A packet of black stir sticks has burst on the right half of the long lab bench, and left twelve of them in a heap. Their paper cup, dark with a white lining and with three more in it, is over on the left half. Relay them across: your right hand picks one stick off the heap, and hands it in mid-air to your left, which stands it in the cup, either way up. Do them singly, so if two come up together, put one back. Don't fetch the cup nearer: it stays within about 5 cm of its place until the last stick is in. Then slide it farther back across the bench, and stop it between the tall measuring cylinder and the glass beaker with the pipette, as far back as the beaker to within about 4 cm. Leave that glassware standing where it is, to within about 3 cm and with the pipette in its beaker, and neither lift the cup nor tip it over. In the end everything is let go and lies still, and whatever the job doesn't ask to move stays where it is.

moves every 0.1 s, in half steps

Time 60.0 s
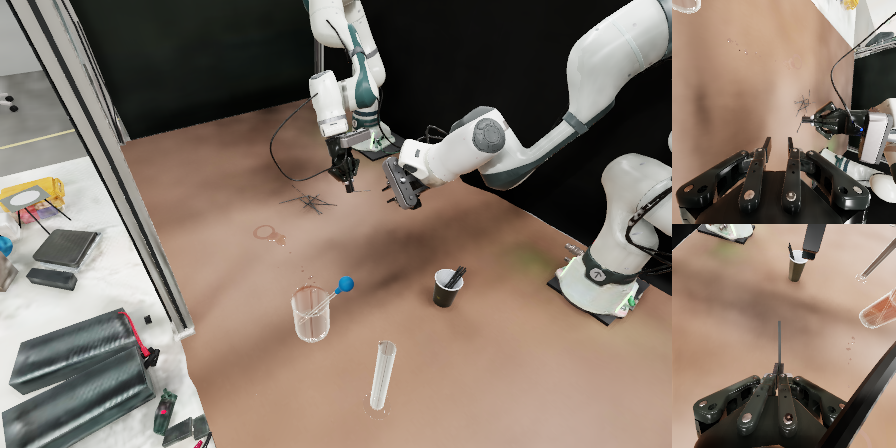C540 R514661479526589462432489428002e498541600 L536640446460574554460433563030e661530408

R522490468495514489498 L485508517513500505500
R520488469494516487498 L487506516513500505500
R518490473494514487498 L488508515513502505500
R514492478494512487498 L489510512513502505500
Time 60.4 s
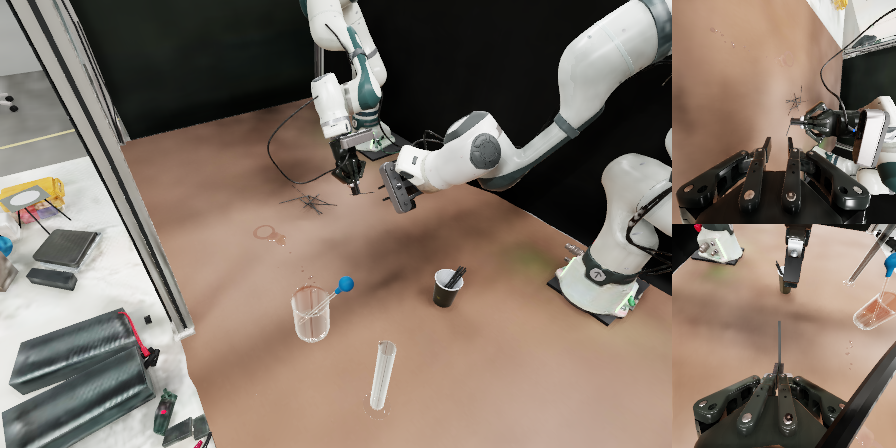C540 R518660473530585456424493436002e496543598 L534641450458567561463426556030e657531407

R509492482494512487498 L490508510512500507500
R512492485495510489498 L492510506511500505500
R509492489496510491498 L493506507509500503500
R508492487497508492498 L493508504
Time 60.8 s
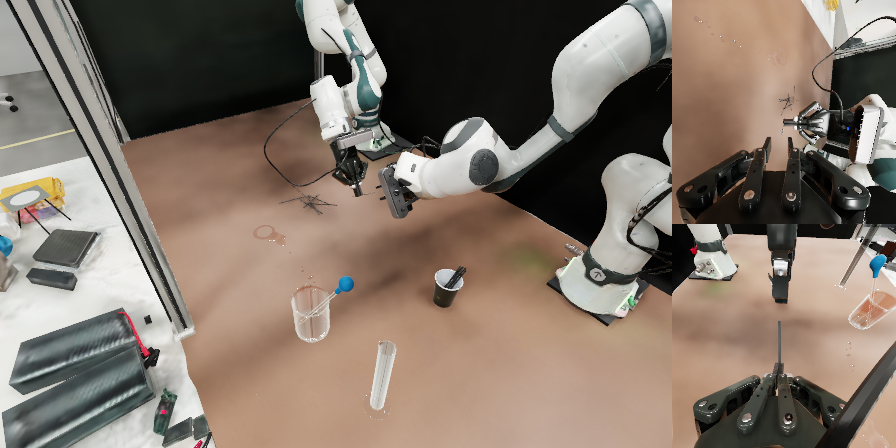C540 R520659470533581451419497442002e492545597 L532642452456561566466421551030e654532406

R509492489497508492498 L493512504
R508492487497508492498 L494510506
R506494491498504497498 L495508503
R502496496 L497506499
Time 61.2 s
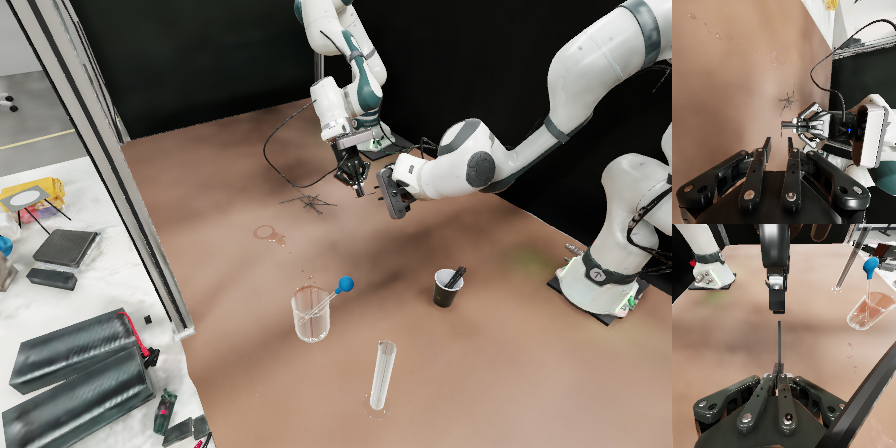C540 R521658468534579449417500445002e491546597 L532643453456561566466421551030e653532406

L499506498
L499506498
L499506498
L499506498
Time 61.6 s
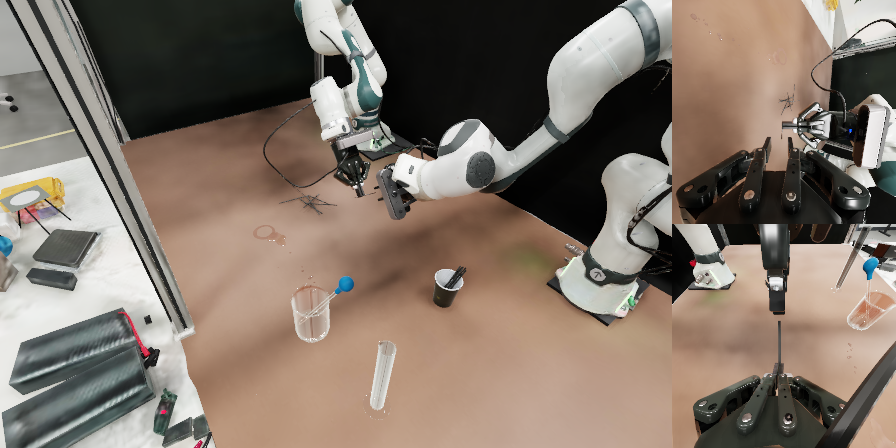C540 R521658468534579449417500445002e491546597 L532643453456561566466421551030e653533406

hold
hold
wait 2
L489508512500500500492
L480514523500500500492
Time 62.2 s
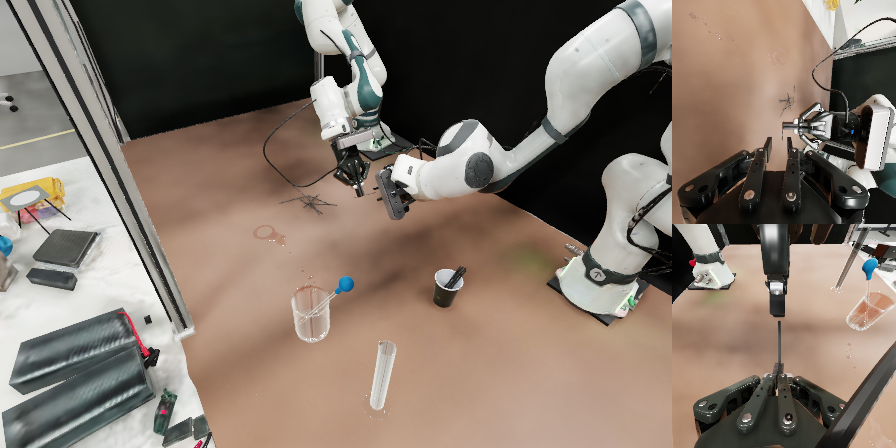C540 R521657468534579449417500445002e491546597 L530644454456561566466421551025e651533406

L476520528498500501486
L481518522498500501492
L491508511500500500488
L496504505500500500494
